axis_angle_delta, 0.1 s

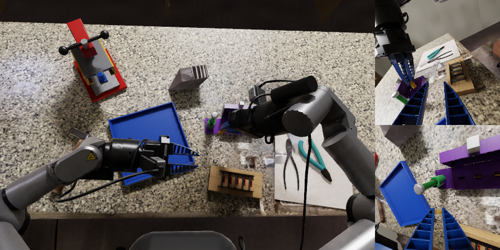R 414 -175 107, 17 45 -88, -18 -86 -47, 13. L 313 -72 136, -3 -98 -17, -91 10 -41, 26. Camera 156 -12 848, 34 -6 -94, -1 -100 6

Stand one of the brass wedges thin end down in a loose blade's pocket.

right position: -1.6 0.7 1.6; rotation: 0.84 0.52 -0.15 17.5; gripper: 0.8
left position: 0.9 -0.1 1.0; rotation: -0.72 -0.69 0.10 9.6; gripper: 2.6
